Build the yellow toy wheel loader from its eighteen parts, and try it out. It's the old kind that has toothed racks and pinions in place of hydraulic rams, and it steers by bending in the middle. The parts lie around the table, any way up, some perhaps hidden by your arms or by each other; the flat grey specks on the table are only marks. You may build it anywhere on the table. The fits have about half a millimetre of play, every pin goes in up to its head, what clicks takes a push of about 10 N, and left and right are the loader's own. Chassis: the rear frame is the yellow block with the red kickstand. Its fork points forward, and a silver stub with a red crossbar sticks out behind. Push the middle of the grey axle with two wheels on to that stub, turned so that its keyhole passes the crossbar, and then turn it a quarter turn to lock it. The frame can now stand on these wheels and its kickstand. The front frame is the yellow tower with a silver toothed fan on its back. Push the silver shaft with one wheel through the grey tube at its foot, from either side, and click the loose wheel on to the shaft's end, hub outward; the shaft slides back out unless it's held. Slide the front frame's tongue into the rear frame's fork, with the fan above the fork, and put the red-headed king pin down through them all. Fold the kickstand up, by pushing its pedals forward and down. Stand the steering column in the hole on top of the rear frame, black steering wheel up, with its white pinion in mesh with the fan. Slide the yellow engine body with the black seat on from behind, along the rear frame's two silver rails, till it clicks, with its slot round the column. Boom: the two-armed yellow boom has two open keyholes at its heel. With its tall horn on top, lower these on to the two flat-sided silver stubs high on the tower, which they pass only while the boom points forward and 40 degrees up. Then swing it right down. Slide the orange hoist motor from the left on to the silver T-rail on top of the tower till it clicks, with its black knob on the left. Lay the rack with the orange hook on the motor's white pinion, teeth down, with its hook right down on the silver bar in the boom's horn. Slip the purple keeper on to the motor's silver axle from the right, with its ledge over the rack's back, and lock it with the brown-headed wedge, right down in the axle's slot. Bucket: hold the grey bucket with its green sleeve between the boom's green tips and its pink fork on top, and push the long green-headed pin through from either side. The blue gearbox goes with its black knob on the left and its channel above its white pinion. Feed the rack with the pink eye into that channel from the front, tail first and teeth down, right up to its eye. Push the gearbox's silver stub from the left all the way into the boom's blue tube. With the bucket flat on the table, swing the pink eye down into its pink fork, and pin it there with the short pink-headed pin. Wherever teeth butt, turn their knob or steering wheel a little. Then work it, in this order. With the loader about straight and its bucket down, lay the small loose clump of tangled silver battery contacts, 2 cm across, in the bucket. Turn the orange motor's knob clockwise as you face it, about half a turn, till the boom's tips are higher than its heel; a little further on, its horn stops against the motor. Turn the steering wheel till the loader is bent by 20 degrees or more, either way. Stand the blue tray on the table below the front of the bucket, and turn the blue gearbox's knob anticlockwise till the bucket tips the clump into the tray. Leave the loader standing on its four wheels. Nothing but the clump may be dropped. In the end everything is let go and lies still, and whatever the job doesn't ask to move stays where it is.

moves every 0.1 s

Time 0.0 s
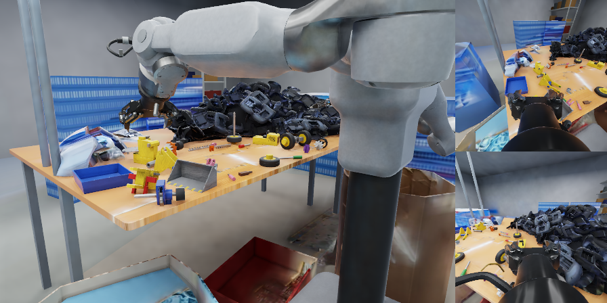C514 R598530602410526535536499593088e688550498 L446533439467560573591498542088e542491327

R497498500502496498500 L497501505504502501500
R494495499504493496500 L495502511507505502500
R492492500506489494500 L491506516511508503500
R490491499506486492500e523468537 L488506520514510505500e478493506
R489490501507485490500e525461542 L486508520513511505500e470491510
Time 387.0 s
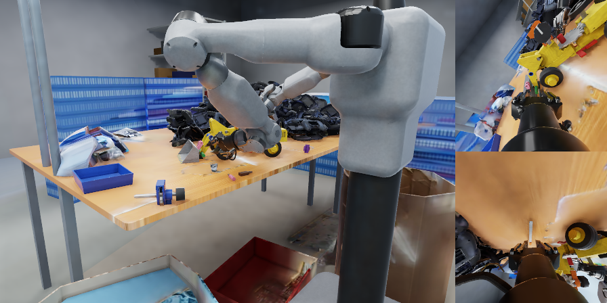C514 R510570587437566459555500416025e622479572 L480563522440533573563575518028e478482417

R498499501
R499499501
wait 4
R495503499499501500500
R491506498498502499500
R491508496
R493506497
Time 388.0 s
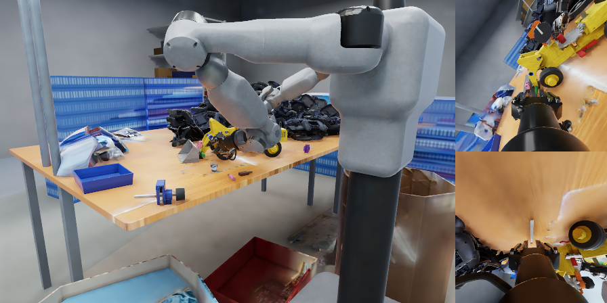C514 R507572586437565459553498415025e620480572 L480563522440533573563575518028e478482417

R495506497
R497504498
R497503498
R496503498
R495505496
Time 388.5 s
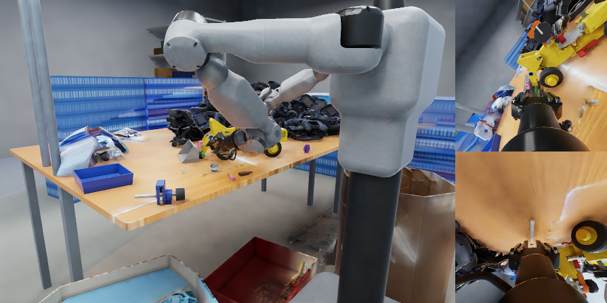C514 R505574585437566459553498415025e618481571 L480563522440533573563575518028e478482417

R495505497
R497502499500500500475
R499500500500500500475
R500499500500500500484
R500500500500500500492
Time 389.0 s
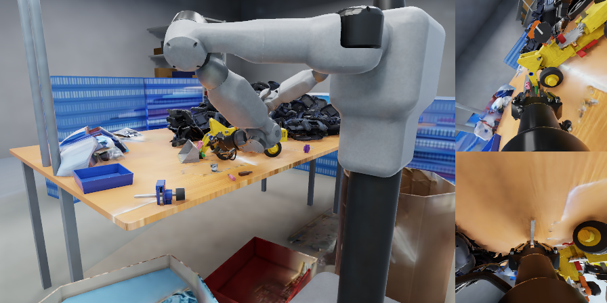C514 R504575585437566459553498415009e617482571 L480563522440533573563575518028e478482417

R500500500500500500492
R500499500500500500492
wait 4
R499495500
R500491500
R499478498501501500492
R499469496501502499492
R494459488501503498492
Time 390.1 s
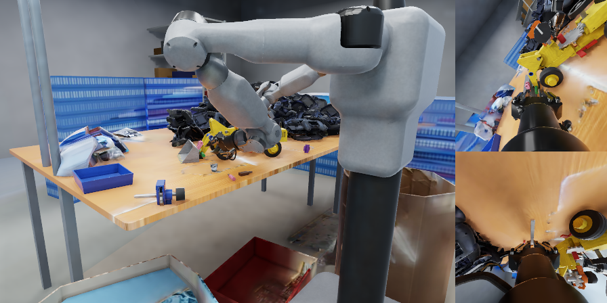C514 R504565584436567462550498414009e620475571 L480563522440533573563575518028e478482417

R492458481502503496492
R489456472502503496492
R488456468502504496492
R488458464502504496492e509477497
R485459462502504497492e505480496
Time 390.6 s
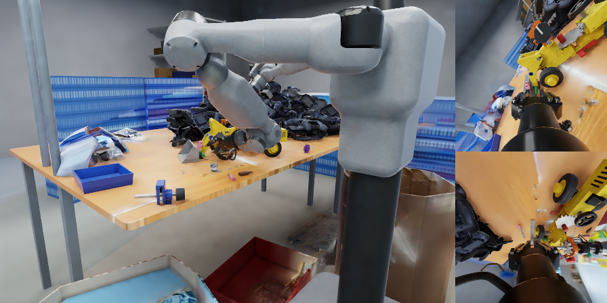C514 R498544572439573470542498409009e625461570 L480563522440533573563575518028e478482417

R485463461501504497492
R485468462502503496492
R485473462502503496492
R485476463502504496492
R487482465502504496492
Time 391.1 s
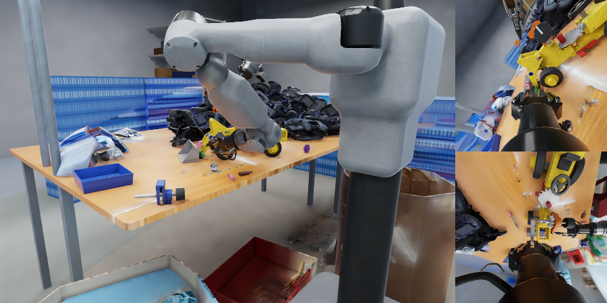C514 R490530555442579478533498406009e621451566 L480563522440533573563575518028e478482417

R487486466503504496492
R492492476502502497492e484475486
R494500478502502497492e484473484
R497507486503505496492
R498510482502503496492
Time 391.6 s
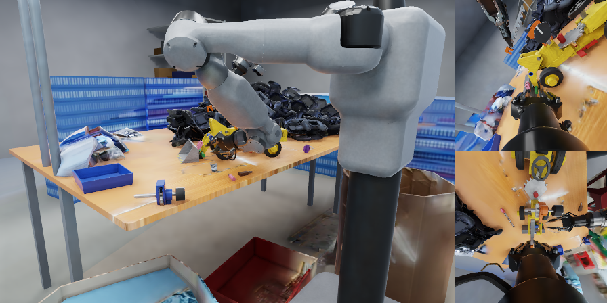C514 R486529543446583485526499403009e613443561 L480563522440533573563575518028e478482417

R498507485502502497492e486483487
R498504491e489479485
R502505499
R504508503
R504509501e497489492
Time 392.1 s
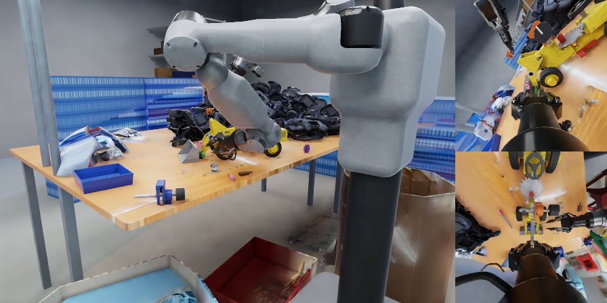C514 R486531541447584487524500403009e610438557 L480563522440533573563575518028e478482417

R504509501500501499492e495486489
R504507501
R503507500
R502506500
R502505500e497493494
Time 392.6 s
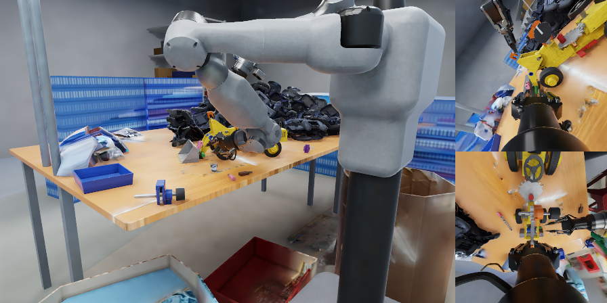C514 R487534541447584487523500403009e608435555 L480563522440533573563575518028e478482417

R501503501e497492493
hold
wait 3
R499500499
R498500499
hold
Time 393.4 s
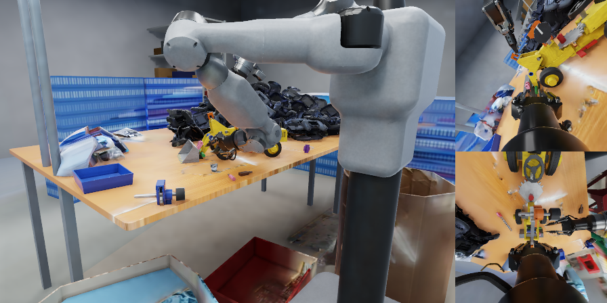C514 R487535540448584487524500403009e607433553 L480563522440533573563575518028e478482417

Re498496496
Re498496497
R499499502
R499499502
R499499502
R499499502
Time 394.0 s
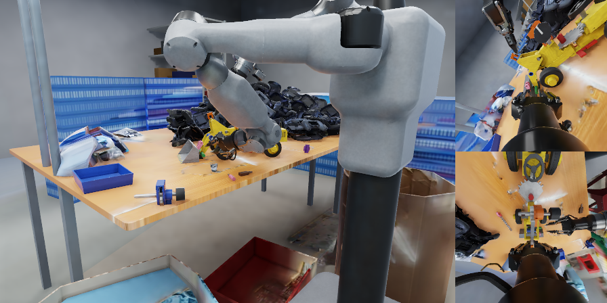C514 R487535540448584487524500403009e607432552 L480563522440533573563575518028e478482417

hold
hold
R501503500
R502506501
R502505500
R504507500
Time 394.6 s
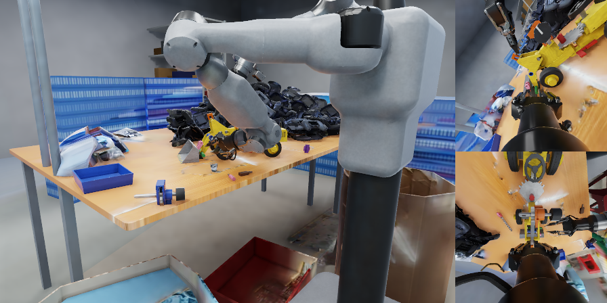C514 R487536541448584487524500403009e606432552 L480563522440533573563575518028e478482417

R504508500e499497497
R504507500e498496496
R505508500
R506510500
R500500500500500500492
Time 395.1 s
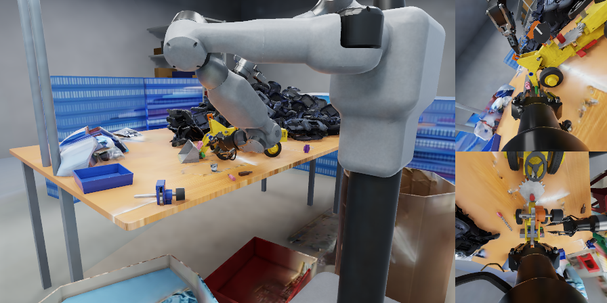C514 R487536541446583487524500403009e606431551 L480563522440533573563575518028e478482417

hold
hold
hold
hold
R500498499
R499494497501500498492
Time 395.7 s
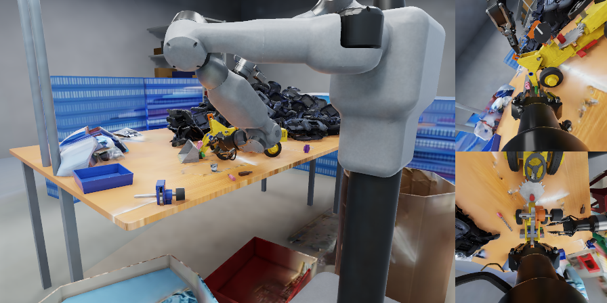C514 R487536541447584488523500403009e606431551 L480563522440533573563575518029e478482417

R499495497
R497495498
R499498500
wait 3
R500502501
R501505501
R502505501
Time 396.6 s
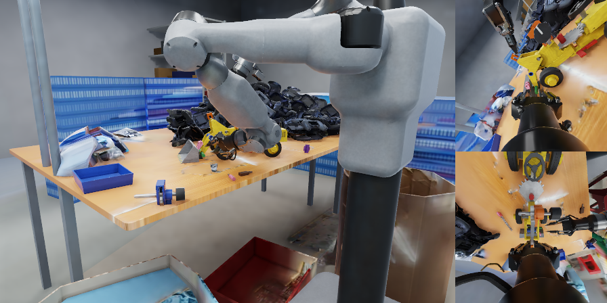C514 R486535541448584488524501403009e605430550 L480563522440533573563575518028e478482417

R503507501
R504509500
R504508500
R504508500
R503508501
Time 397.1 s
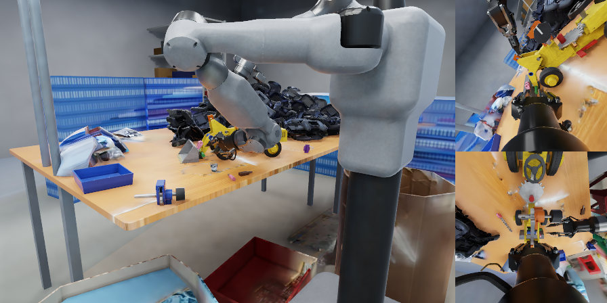C514 R487538541448584488524501403009e606431551 L480563522440533573563575518029e478482417

R504508501
R504508501
R504509501
R503508501
R503505500
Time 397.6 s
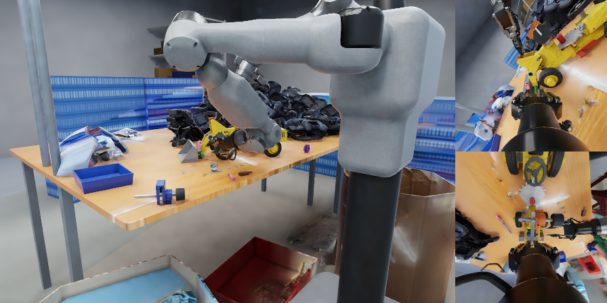C514 R488540541448584488524501403009e606432552 L480563522440533573563575518029e478482417

R502504500
R502504500
R502504500
R502504500
R502504500
R502503500
R502503500
R502502500500500499517
R503501500500500499517
R501500500500500500514
R499497499
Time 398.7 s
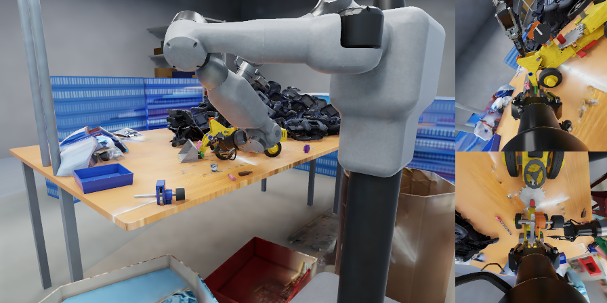C514 R489541541448585488523501403024e606432552 L480563522440533573563575518029e478482417

R499497500
R498497500
R498497500
R498496500
R498496500
R498497500
R498497500
R498496500
R498496500
R498497500
R498497500
R498496500
R498496500
R498497500
R498497500
R498496500
R498496500
R498497500
R498497500
R498496500
R498496500
R498497500
R498497500
R500493500
R503489501
R508482502
R511477503
R514472503500499499500
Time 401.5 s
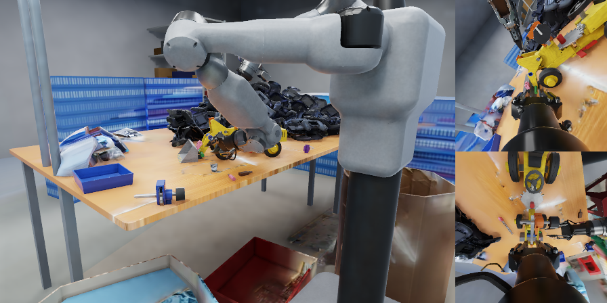C514 R493535542449585488524500403024e611429551 L480563522440533573563575518029e478482417

R516469503501498499500
R521469504504495496500e514474482
R526473504506492493500e509470475
R529478504507491492500
R531482505506492492500
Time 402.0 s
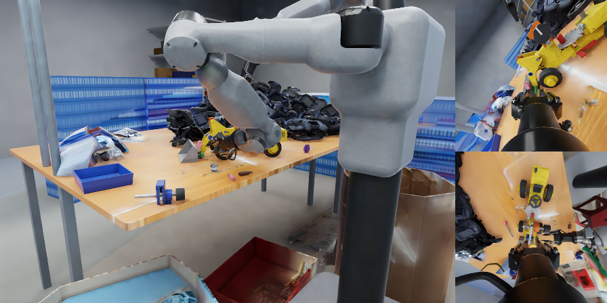C514 R507524544460591489535504406024e617418543 L480563522440533573563575518029e478482417

R523488502504495494500
R524492501504495495500e505480477
R532495501505493493500e506478473
R528495503505494494500
R527499502505494495500
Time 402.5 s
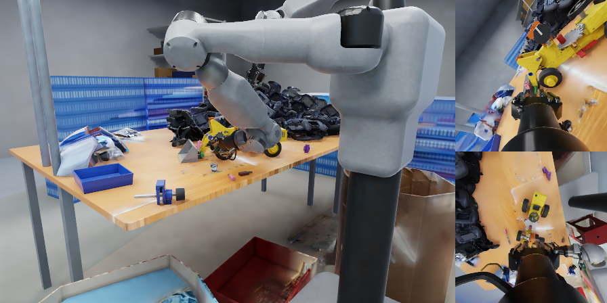C514 R521521546472596494545507411024e621410535 L480563522440533573563575518029e478482417

R532502501505493493500
R529501499504494494500e506488484
R528504501504494495500e506489484
R533507501505493493500
R529507500504495494500
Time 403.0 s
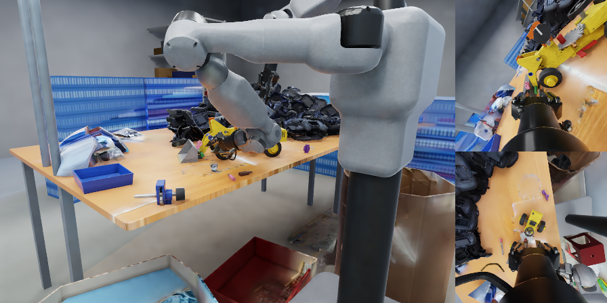C514 R537525547484599499555508417024e624406529 L480563522440533573563575518029e478482417

R527509499503494495500
R530512501504493494500
R526511500503495494500
R525512499503495495500
R528515500504494494500
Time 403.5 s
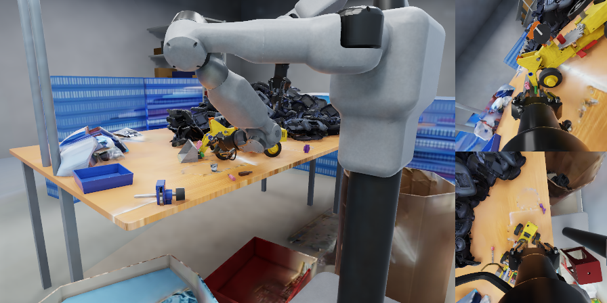C514 R551531548494600505564508424024e626404527 L480563522440533573563575518029e478482417

R525514499503495495500
R523515500503495495500
R526518502504494494500
R523516500503495495500
R522519499503495495500e498504506
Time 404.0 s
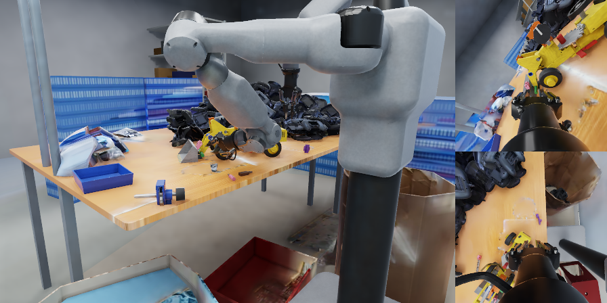C514 R563540550503599511571506430024e625404526 L480563522440533573563575518029e478482417

R524523501504494494500e495505508
R520519497502496495500
R519519499503496495500
R520523502504495495500
R517519499502496495500
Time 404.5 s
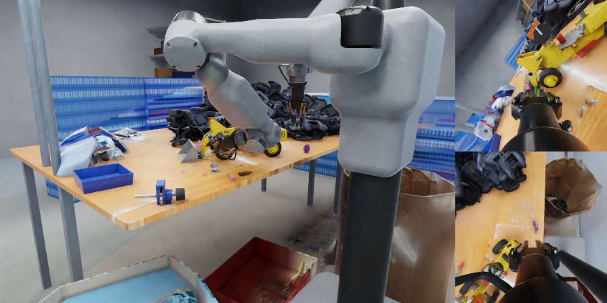C514 R574551550510598518577503437024e621407529 L480563522440533573563575518029e478482417

R513517500502496495500
R510516502503496496500
R512517500502496496500e488508509
R509512500502497497500e492507508
R504510500
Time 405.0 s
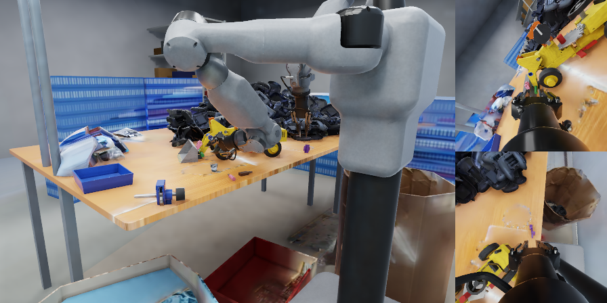C514 R579558551516596523581501441024e615410532 L480563522440533573563575518029e478482417

R501509501500499499500
R501508501501499499500
R500506502
R501505502500499499500
R501506501
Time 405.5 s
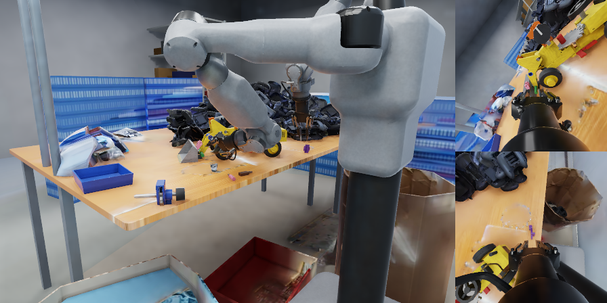C514 R580562552517596524582500443024e611412534 L480563522440533573563575518029e478482417

R500506502501499499500
R499503502
hold
R498499500
R498499500
R498499500
R498499500
R498499500
R498499500
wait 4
R501505502
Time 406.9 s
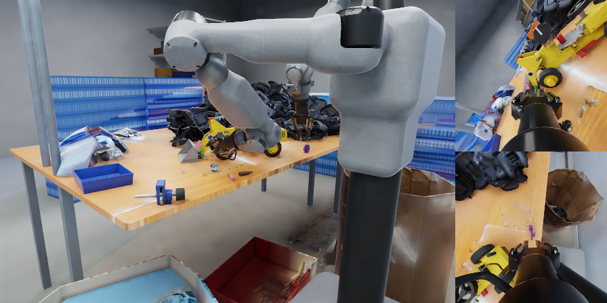C514 R580564552517595525583500444024e609413535 L480563522440533573563575518029e478482417

R503511504
R504514504
R504512503
R503510503
R502506502
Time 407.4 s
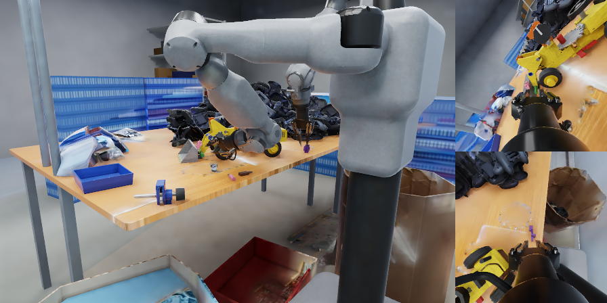C514 R581569553517595525583500444024e607417538 L480563522440533573563575518029e478482417

R502505502
R502506502
R502508502
R502508502
R502506502
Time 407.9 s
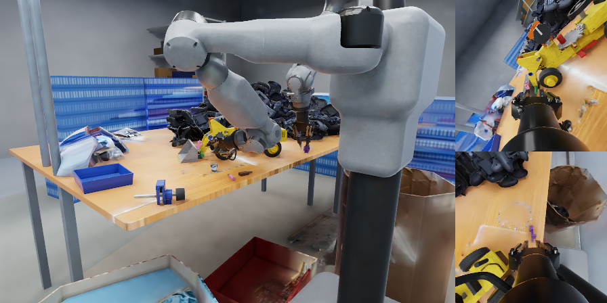C514 R581571554517595525583500444024e606418539 L480563522440533573563575518029e478482417

R502503502500500500476
R501501501500500500476
R501501501500501500485
R501501501500501500494
R501501500500500500494
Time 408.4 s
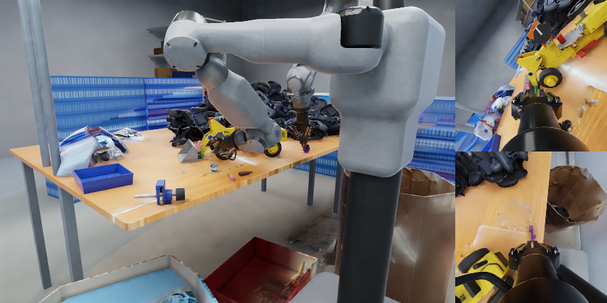C514 R582572554517595525582500443006e606418539 L480563522440533573563575518029e478481416

R501500500500500500494
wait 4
R501496500 L498492501499501500500
R501492500 L497485501498502500500
R498479500498502503494 L494471502496504500500
R496469500496503505494 L494464503494506499500
R489462503495505508494 L492455507495508499500
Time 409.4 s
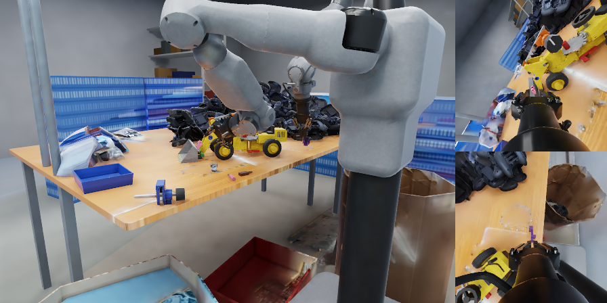C514 R580562554514597521581501441006e616413536 L479553523447540575566575507029e479469408

R484461503494506509494 L493454509495509498500
R478460505494507510494 L492455513495510499500
R474460507495506510494 L493456517495511499500
R471461507495506509494 L492461520495512498500
R470463507495506509494 L490462524496512498500
